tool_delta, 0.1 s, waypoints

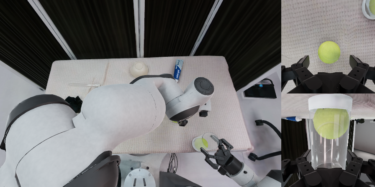R 326 755 58, -70 -1 71, -71 0 -70, 71. L 207 764 204, 0 100 -2, -9 -2 -100, 85. Camera 858, 1 92 38, 100 -1 0

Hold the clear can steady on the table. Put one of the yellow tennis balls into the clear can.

R500500500499501500507 L499500513502500499501
